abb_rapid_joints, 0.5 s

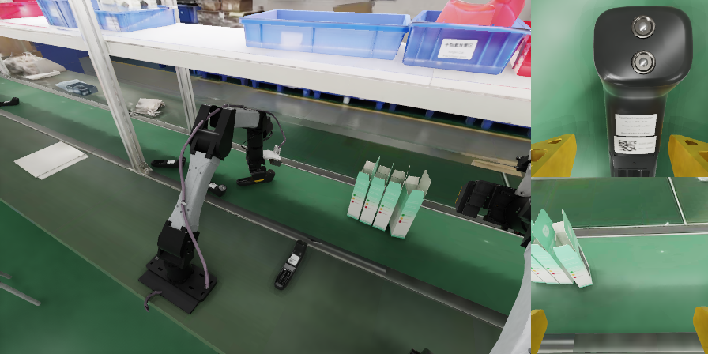R joints -18 51 64 -48 -16 -9, 274 -321 307, 84 2 -55, 1 -100 -2, 94. L joints 5 136 113 -67 0 52, 460 321 28, 2 0 -100, -73 -68 -1, 58. Camera -233 -110 636, 69 39 -61, 49 -87 0
T_ROB_R: MoveAbsJ [-18.1,51.5,64.5,-47.8,-15.8,-9.3], vmax, fine, tool0;
T_ROB_R: g_MoveTo 94.0;
T_ROB_L: MoveAbsJ [4.8,135.6,113.4,-67.0,0.4,51.9], vmax, fine, tool0;
T_ROB_L: g_MoveTo 58.1;

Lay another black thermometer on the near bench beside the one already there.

T_ROB_L: MoveAbsJ [4.7,135.9,110.5,-65.8,0.3,51.8], vmax, fine, tool0;
T_ROB_L: g_MoveTo 43.1;
